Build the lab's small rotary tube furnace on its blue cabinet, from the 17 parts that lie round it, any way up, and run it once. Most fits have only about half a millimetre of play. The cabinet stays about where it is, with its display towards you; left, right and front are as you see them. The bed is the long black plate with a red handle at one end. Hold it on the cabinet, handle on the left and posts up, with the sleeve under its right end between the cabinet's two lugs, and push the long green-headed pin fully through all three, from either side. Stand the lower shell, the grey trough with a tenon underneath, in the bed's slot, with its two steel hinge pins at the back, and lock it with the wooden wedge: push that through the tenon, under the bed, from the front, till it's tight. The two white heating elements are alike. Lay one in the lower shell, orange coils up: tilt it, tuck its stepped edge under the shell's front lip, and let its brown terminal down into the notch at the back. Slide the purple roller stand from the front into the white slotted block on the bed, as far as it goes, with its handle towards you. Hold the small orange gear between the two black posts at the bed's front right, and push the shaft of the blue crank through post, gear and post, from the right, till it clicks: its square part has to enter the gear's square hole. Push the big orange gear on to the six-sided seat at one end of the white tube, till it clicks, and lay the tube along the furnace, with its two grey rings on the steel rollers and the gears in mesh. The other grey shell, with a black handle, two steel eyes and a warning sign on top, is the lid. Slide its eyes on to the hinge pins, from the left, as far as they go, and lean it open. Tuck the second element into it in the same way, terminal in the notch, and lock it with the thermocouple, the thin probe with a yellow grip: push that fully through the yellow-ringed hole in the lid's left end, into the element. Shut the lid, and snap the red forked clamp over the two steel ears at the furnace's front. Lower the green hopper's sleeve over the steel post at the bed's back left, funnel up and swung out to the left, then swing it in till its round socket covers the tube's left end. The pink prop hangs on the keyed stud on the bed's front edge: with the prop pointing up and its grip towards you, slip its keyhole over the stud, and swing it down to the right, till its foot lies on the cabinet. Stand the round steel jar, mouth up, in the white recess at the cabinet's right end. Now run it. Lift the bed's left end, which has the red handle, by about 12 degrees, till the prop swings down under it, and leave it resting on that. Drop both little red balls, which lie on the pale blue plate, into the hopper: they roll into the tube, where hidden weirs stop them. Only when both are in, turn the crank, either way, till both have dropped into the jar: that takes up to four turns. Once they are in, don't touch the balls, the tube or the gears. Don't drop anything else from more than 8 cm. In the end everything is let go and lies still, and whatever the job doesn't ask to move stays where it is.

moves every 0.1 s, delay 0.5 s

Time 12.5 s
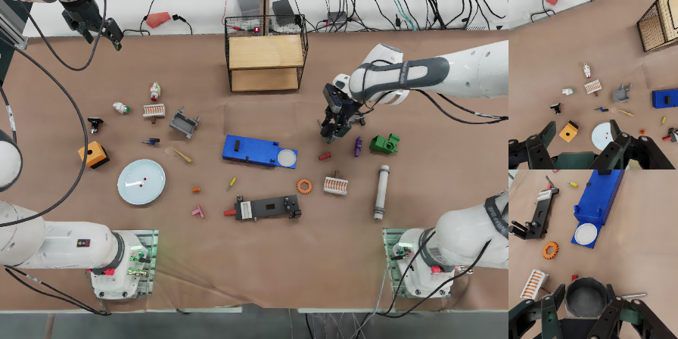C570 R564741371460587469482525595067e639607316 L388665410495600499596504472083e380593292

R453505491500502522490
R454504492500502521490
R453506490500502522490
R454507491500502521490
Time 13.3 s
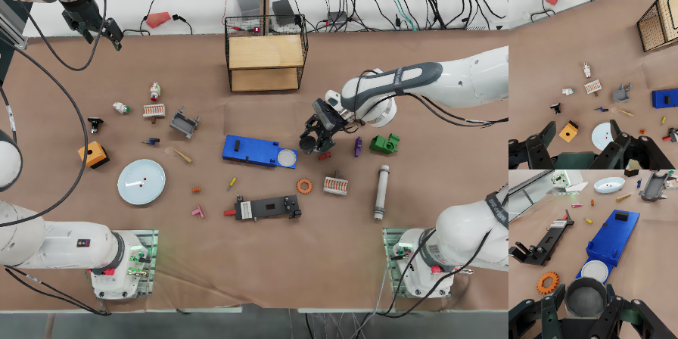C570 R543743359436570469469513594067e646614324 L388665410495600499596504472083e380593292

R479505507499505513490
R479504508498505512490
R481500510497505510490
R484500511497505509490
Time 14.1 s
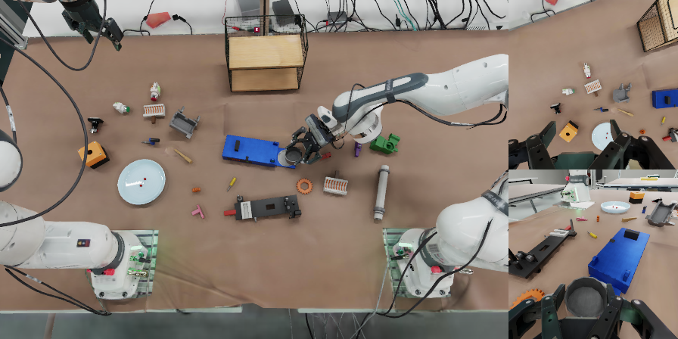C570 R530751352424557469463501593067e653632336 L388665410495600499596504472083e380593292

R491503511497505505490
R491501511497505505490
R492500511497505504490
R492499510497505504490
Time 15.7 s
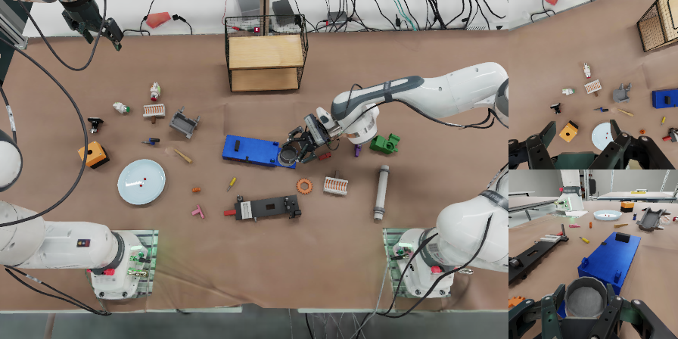C570 R526753356417549472468500595067e657643340 L388665410495600499596504472083e380593292

R503501498
R503501498
R503501498
R501501497504500499490
R500501497507500501490
R499500496508500501490
R497498496507500502490
R497497498504500503490
R497496499502501503490
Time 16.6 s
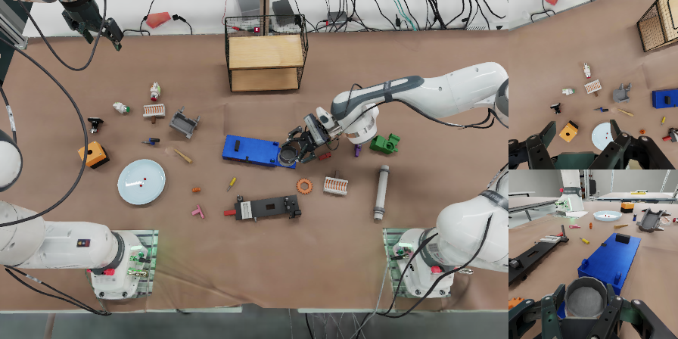C570 R526753355417549472467500595067e657642340 L388665410495600499596504472083e380593292

R497497501500501503490
R497497501500502503490
R496497501499501503490
R496497501499501503490
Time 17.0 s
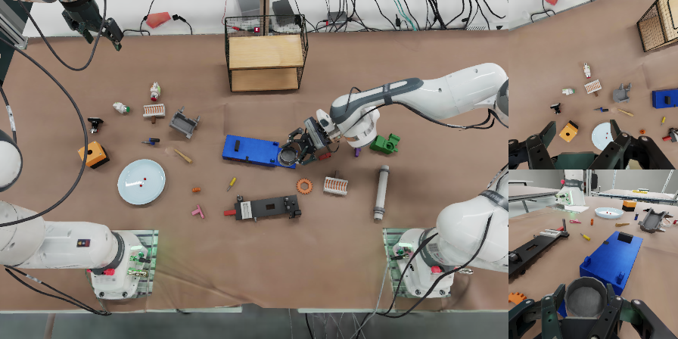C570 R526754354418552475466493594067e657642340 L388665410495600499596504472083e380593292

R496498501
R497500501
R498500501
R498501501
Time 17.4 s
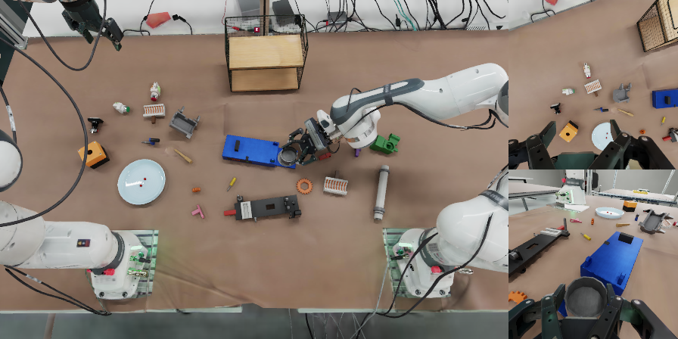C570 R526754354418552476466491594067e658642340 L388665410495600499596504472083e380593292

R499500502
R499500502
R499500502
hold
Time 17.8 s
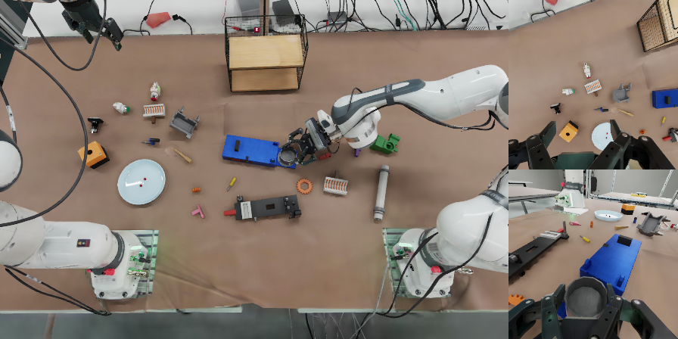C570 R526753354417550476467491594066e659644341 L388665410495600499596504472083e380593292

hold
hold
hold
hold
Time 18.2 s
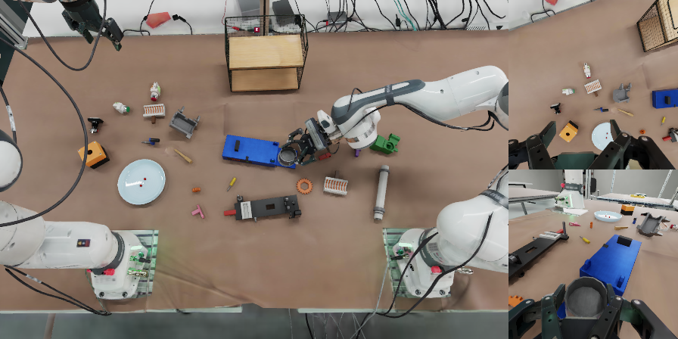C570 R525753354416549476468491594066e659645341 L388665410495600499596504472083e380593292

R500502499
R500503499502499499490
R501503500
R501504500
R501504500
R502504500
R502505500
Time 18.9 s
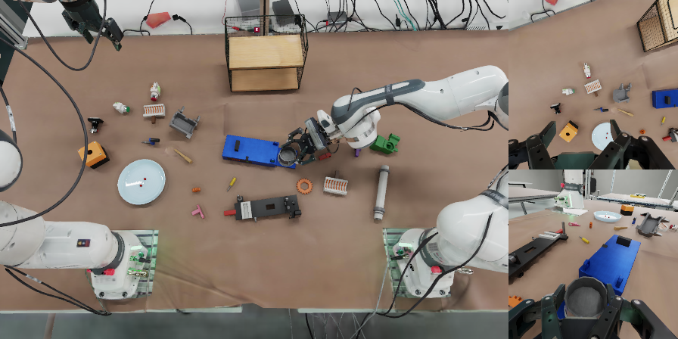C570 R525753354416549476468491594066e659645341 L388665410495600499596504472083e380593292

R502505500
R502506500
R502507500
R502507500
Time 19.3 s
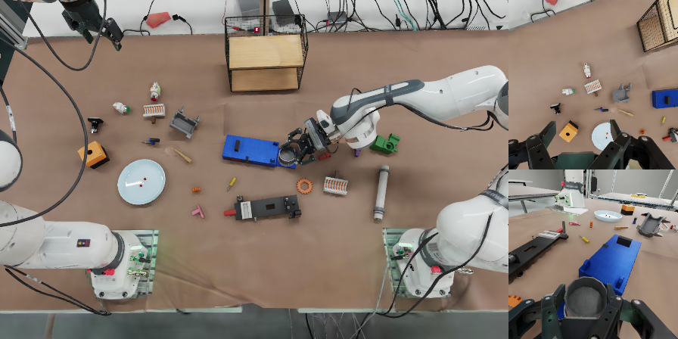C570 R525753354417550476467490594066e659645341 L388665410495600499596504472083e380593292

R501507500
R501507500
R500507500
R500507500
R500507501
R500507501
R501507501
R501506501
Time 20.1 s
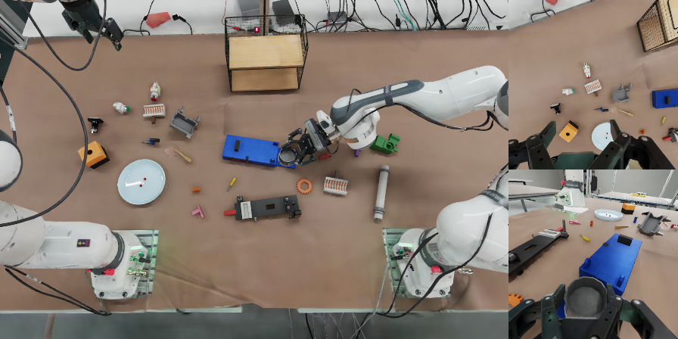C570 R525754354417550476467490594066e659645341 L388665410495600499596504472083e380593292

R501505501
R500505501
R500505500
R500504500
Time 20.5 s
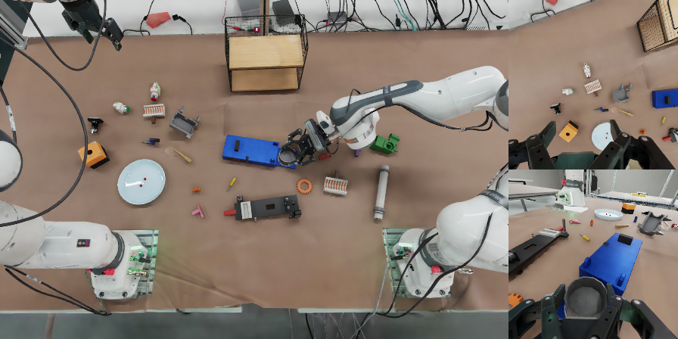C570 R525755354417550476467490594066e659645341 L388665410495600499596504472083e380593292

R500503500
hold
hold
hold
hold
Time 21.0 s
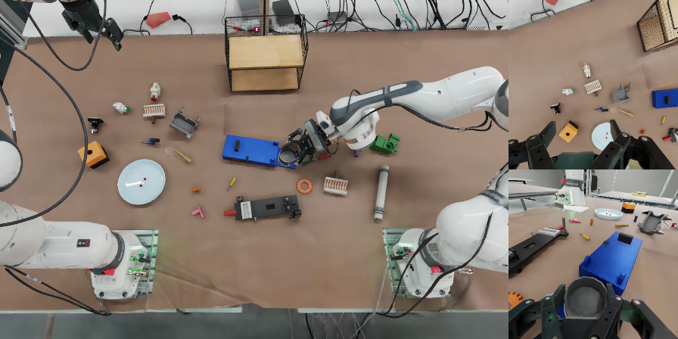C570 R525755354417550476467490594066e659646341 L388665410495600499596504472083e380593292

hold
hold
R501500500500500500517
R501500500500500500517
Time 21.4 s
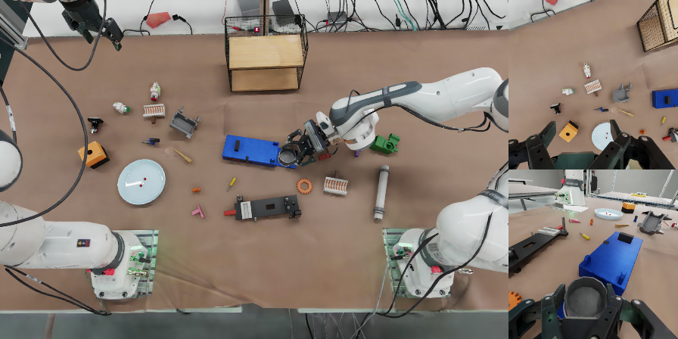C570 R525756354417550476467490594066e659647342 L388665410495600499596504472083e380593292

R501500500500500500517
R501500500500500500514
hold
hold
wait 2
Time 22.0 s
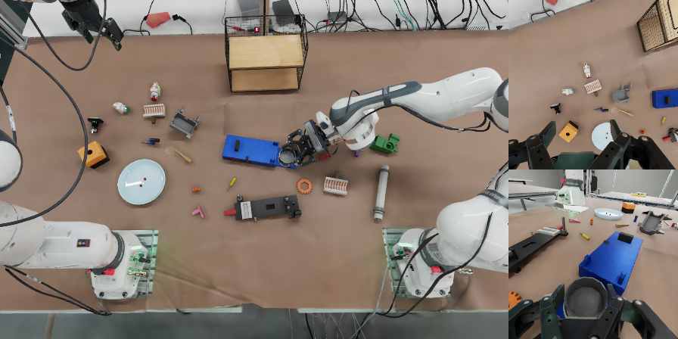C570 R525756354417550476467490594076e659647342 L388665410495600499596504472083e380593292

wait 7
R510494502 L507503493500502499500
R518489504 L515505487500504499500
R524485505496502498500 L525510477500507498500
R527482504492504496500 L532514470501509497500
R523483501491504495500 L528511470501509497500
R521482499489506492500 L528512467501509496500
R520481497487507490500 L528513465501509495500
R520480497485508489500 L531516463502510495500
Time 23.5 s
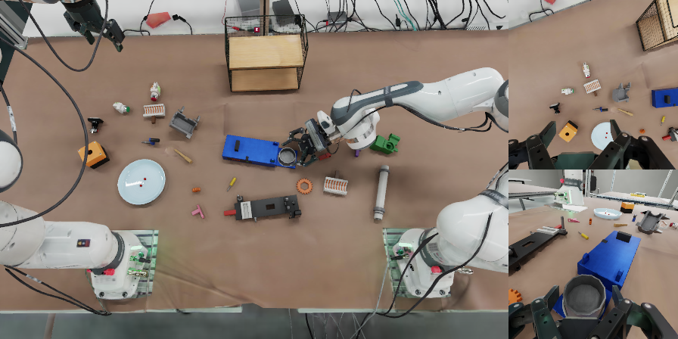C570 R527756356416550477468490594083e660647341 L389666409495600498595504470083e380593291

R516483496489506491500 L523513470502508496500
R517481497489507491500 L524514469502508496500
R518480497487508491500 L525514468502508496500
R519478498485510490500 L529517466502509496500
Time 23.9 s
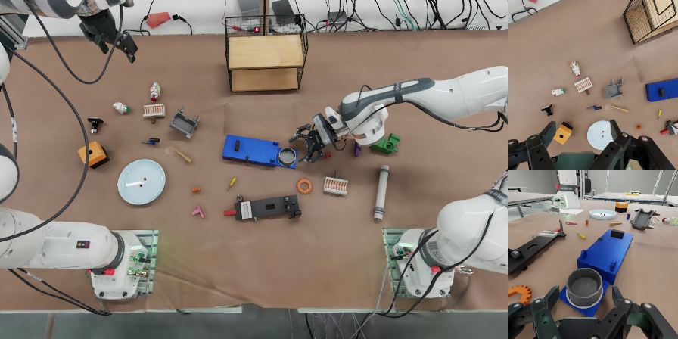C570 R533753358416549477473497596083e664643339 L398670403497600498593502463083e381592287

R516481498488508492500 L523513472501508496500
R517479499489508491477 L524513471501508496500
R516478498488509491477 L525514470502508496500
R517476498486511490477 L529517468502509495500
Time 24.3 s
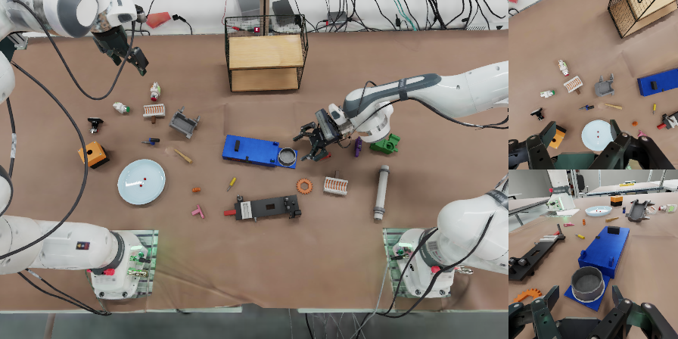C570 R536750358418552477478509597083e663636336 L406675395499600498590500456083e382590280

R514479497489508492493 L522513473502507496500
R515478497489509491500 L522513471502508496500
R515477498488510491500 L524514470502509496500
R516475498486511490500 L528517467502510496500
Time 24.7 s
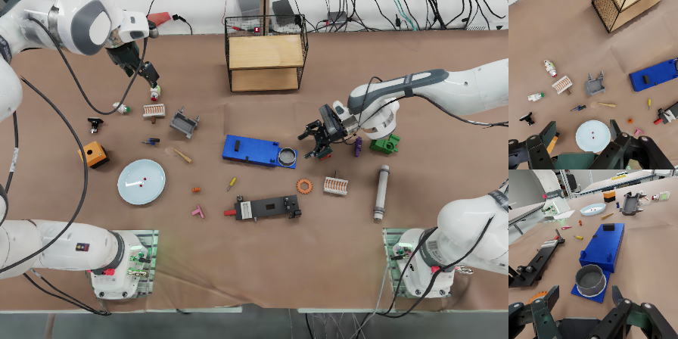C570 R540747359420555477486521597075e663629332 L414680388501600498586498449083e382590276

R514479498489509492500 L522512473502507496500
R514478499490509492500 L522513472503507496500
R514477499489511491500 L523514471503508496500
R515475499487512491500 L527517468503509496500
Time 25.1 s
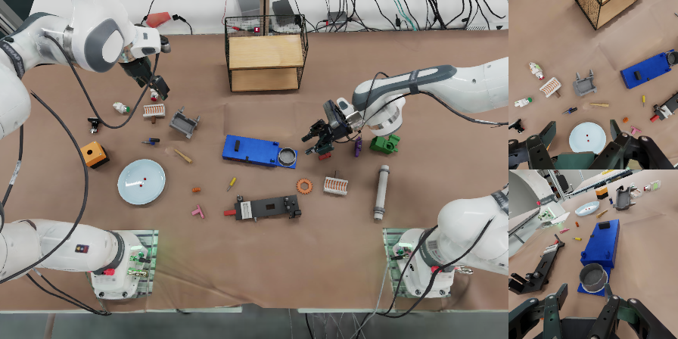C570 R543743359421557477495532595060e661623328 L421685381504600498582496443083e382589272

R512479499490510492500 L521512473502507496500
R513478499490510492500 L521513473502507496500
R513477499489511491500 L522514472502508496500
R513474499488512491500 L526517469503509496500
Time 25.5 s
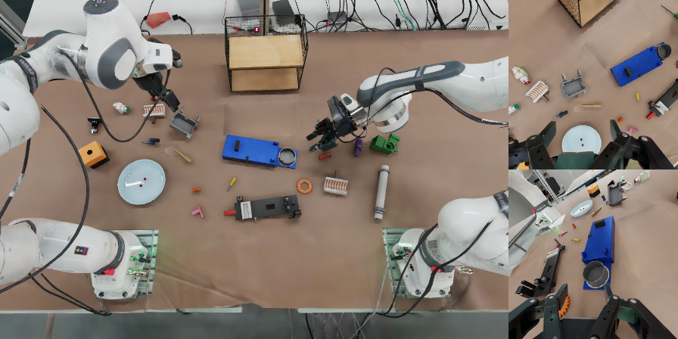C570 R547739359423559476504542591060e659616323 L429691374506600499578495437083e383589269

R511478499491510492500 L520512475503507496500
R511477499491510492500 L521513473503508496500
R512477499490512491500 L522513473503508496500
R513475500488513491500 L526516469503509496500
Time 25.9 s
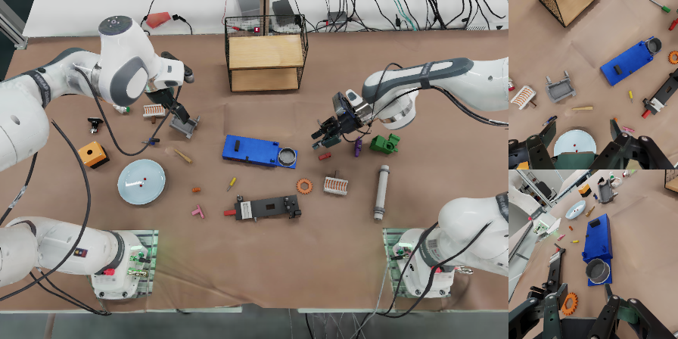C570 R550735360425561477514550585060e657610318 L437696367508600499573493432083e383589266

R510479500491511492500 L519511475502507496500
R511478500491511492500 L520512474502507496500
R510477500491512491500 L521514474502508496500
R511474500489513491500 L526517471503509496500
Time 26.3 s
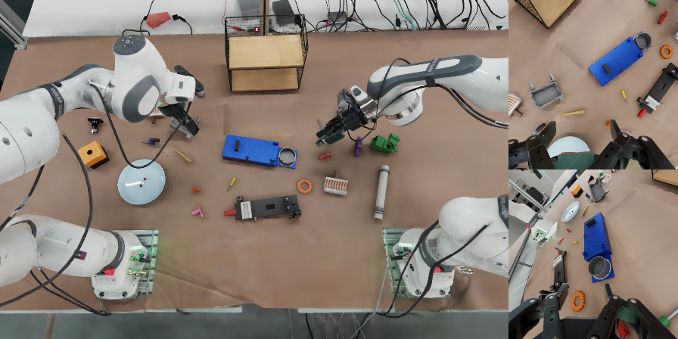C570 R554730360426563476524557578060e655605312 L444702360510599500567493427083e383589265

R509478501492511492500 L520513477502507497500
R509478501492511492500 L522515476502507497500
R509477501491513491500 L524517476502508496500
R510475501490514491500 L529521474502509496500
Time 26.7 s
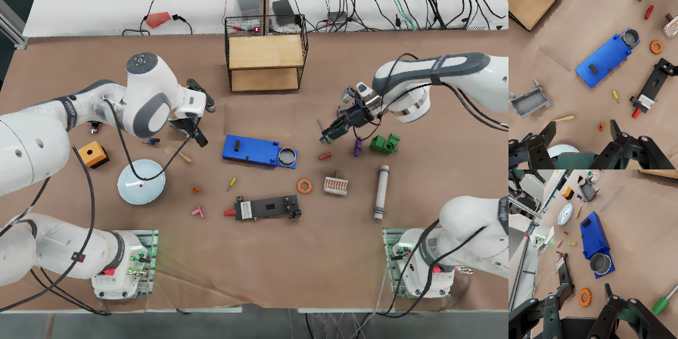C570 R557726360428565476535563569060e651600305 L452706353513599500562492422083e384589264

R508479502493511493500 L522518479501507496500
R508479502493512492500 L523520478501507497500
R508478502492513492500 L525521478501508496500
R508475502491515491500 L530523474502509496500
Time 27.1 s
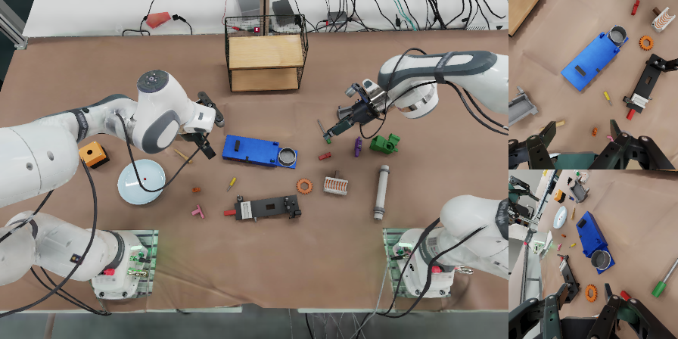C570 R560721360430567476544567559060e646596298 L458711346515599501556493417083e384589263

R506479503494512493500 L523519480501507497500
R507478504494512493500 L524520478501507497500
R508476504493513492500 L525520478501507497500
R509474505491515492500 L530523474502508496500
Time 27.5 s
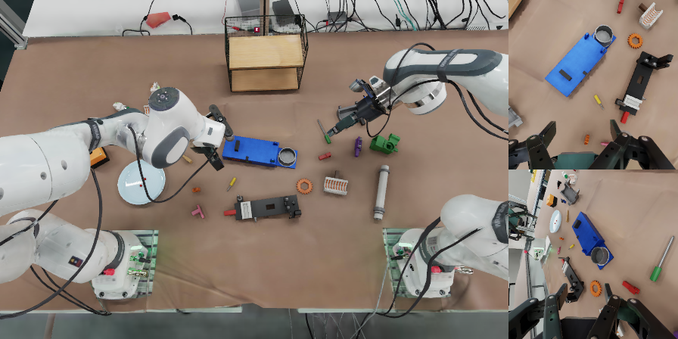C570 R563717359432569476554569548060e640593292 L466716339517599502550493413083e386590264

R506476506494512494500 L523519479501507497500
R505475507495512494500 L524520478501507497500
R504473507494513495500 L525521478501507497500
R505470507493515494500 L529522475502508497500
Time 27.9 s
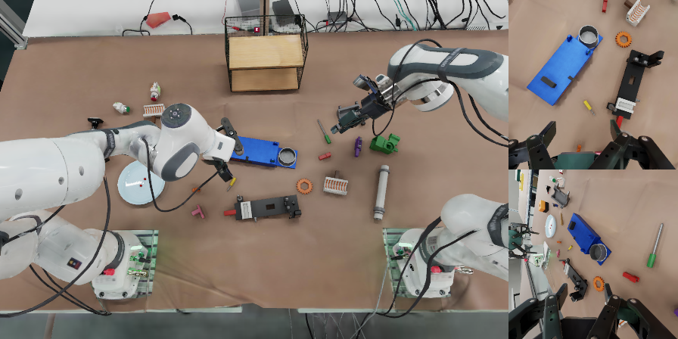C570 R566714359435572476563569537060e633592285 L473721332519598502543493410083e389590268

R501473507495512496500 L523518480501506497500
R499474507497511496500 L525519480502507498500
R497476507497510497500 L527520480502507498500
R498476507497510497500 L533522477503508497500
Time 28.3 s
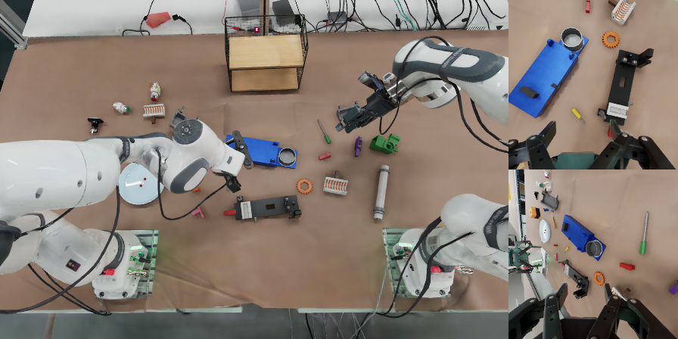C570 R571711359438574476571567524060e628591280 L481727325522598502536494407083e393591272

R496478507498508498500 L528518481501506498500
R495479507499507499500 L530520480501506498500
R494480506499507499500 L531520482501506498500
R494480506499506499500 L532521483502506497500
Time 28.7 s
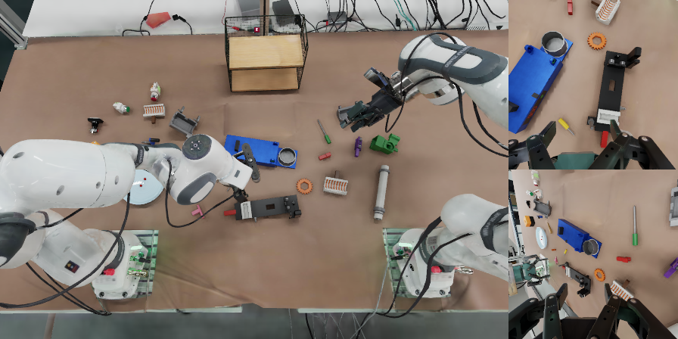C570 R574708359440576476576564512060e624591276 L487732318524597502528495404083e397592276

R494481506500506499500 L528519485501505497500
R493481506501505500500 L524519489501504498500
R493482506501504500500 L520518493501504498500
R492482505501503501500 L517516497501503498500
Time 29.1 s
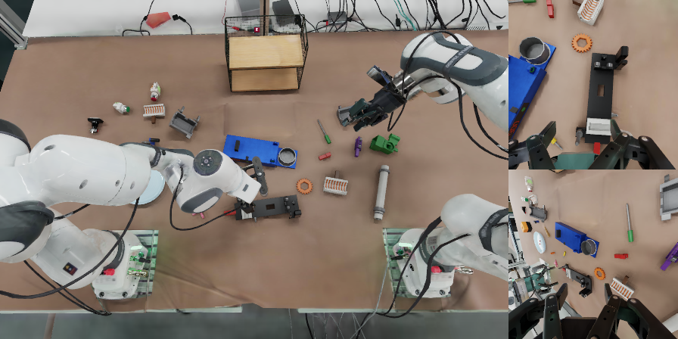C570 R575706359441577477578562505060e622592274 L494737311526597503521497402083e403595282

R491483505501503501500 L515514498501503498500
R491483505502503501500 L513511499
R493485505502502500500 L511509500
R495489503 L510509501
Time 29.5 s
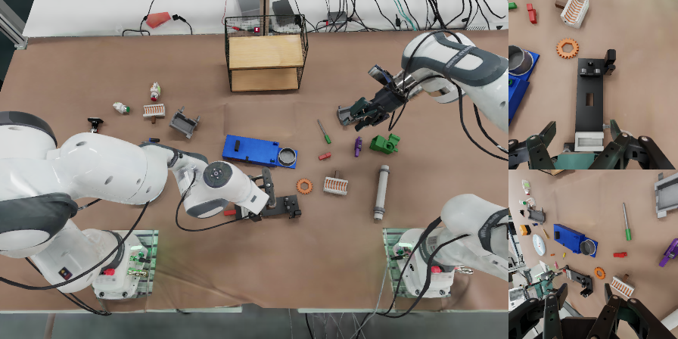C570 R576706359441578477579561502060e621592273 L501743306528596502515498401083e409598286

R497494501 L509509502
R498498500 L508510502
L508510502
R500502500 L507507502
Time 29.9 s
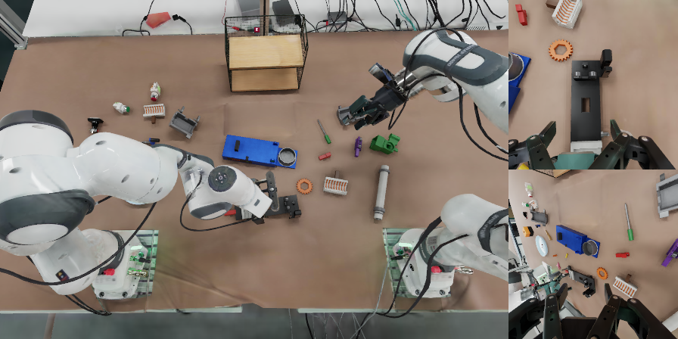C570 R575703360440577478579562501060e620592272 L504747305529596502512498401083e414601287

R501503500 L506505502
R501503500 L505502502
R500503499 L505501502
R499503499 L505501502
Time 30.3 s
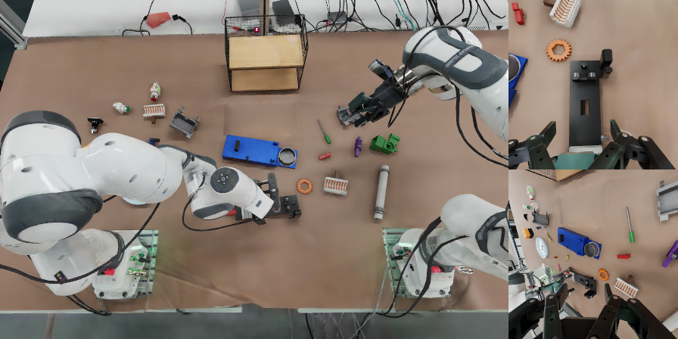C570 R573701361441578480580560501060e617593269 L505749305529596502511498401083e416602288

R499502500 L504501502
R498501501 L504501502
R498501501 L503501501
R498501501
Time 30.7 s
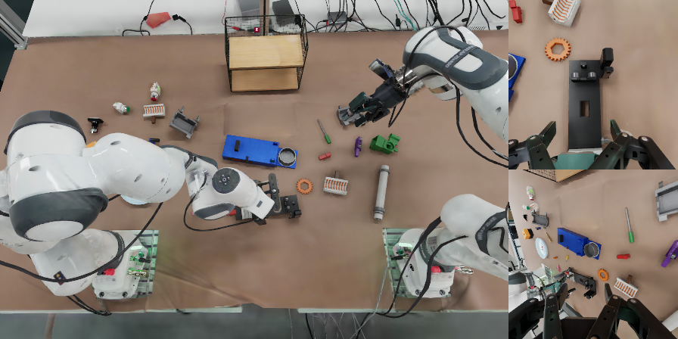C570 R574701361441578480580560501060e617593269 L506750305529596502511498401083e417603289

R498500501
R499500502
R499500502
R500500503
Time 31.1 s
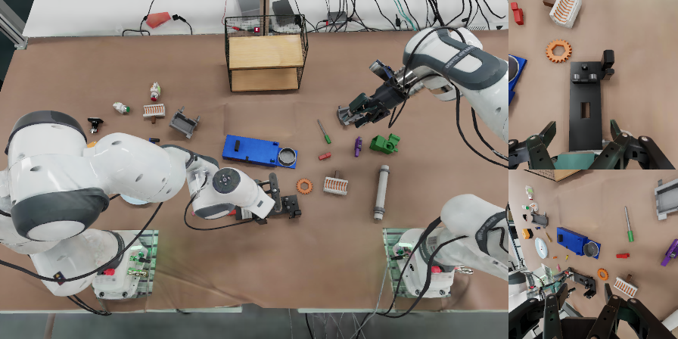C570 R574701360441578480580560501060e617593269 L506750305530595502512499401083e418603289

R500499502
R500499502
hold
hold
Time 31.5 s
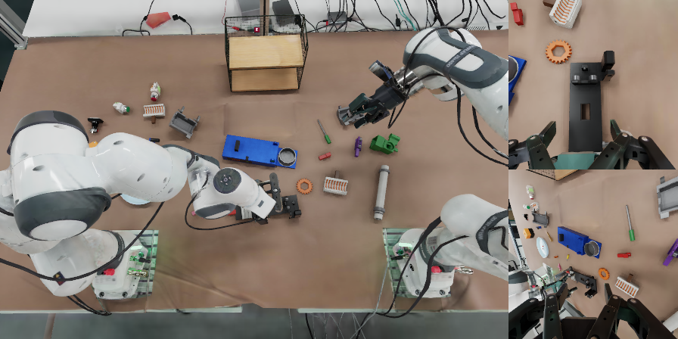C570 R574702360440577479579561500060e618592270 L507751305530595502512499401083e418604289

hold
hold
hold
L500504499
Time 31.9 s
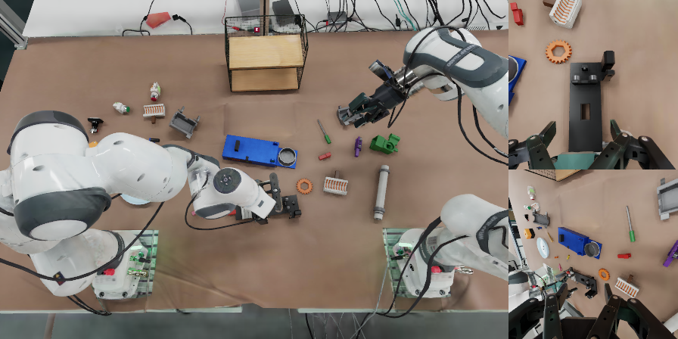C570 R574701361440577480579561500060e618592270 L507751305530595502512499401083e418604289

L502509499501500500500
L502512499
L503514498
L504514498
L505513500
L505512501
L505512501
